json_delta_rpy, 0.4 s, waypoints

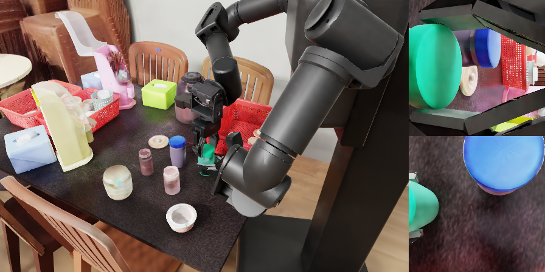R 273 -13 99, 0 0 -100, -59 -81 0, 59. L 275 -14 41, 83 -48 -29, -50 -86 0, 55. Camera 169 759 700, 12 -81 -57, -99 -14 0

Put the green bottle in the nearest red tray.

{"right": {"rotation": {"roll": 0.0, "pitch": 0.0, "yaw": -0.2}, "grip": 0.45}, "left": {"position": {"x": 1.1, "y": 1.0, "z": -0.4}, "rotation": {"roll": 0.5, "pitch": 0.0, "yaw": 0.1}, "grip": 0.75}}
